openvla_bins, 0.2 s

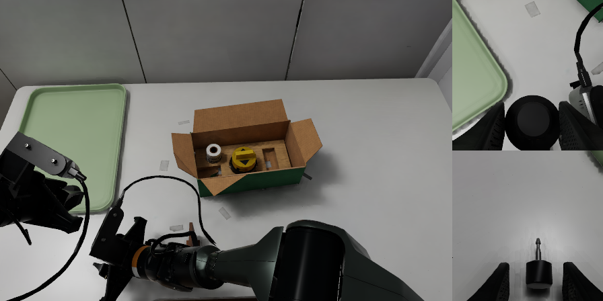R -248 215 664, -78 14 62, 25 -82 51, 33. L -255 69 533, 28 1 96, 87 41 -26, 32. Camera 698, 0 -53 -85

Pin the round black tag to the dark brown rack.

127 131 132 128 128 129 86 128 128 128 128 128 128 53
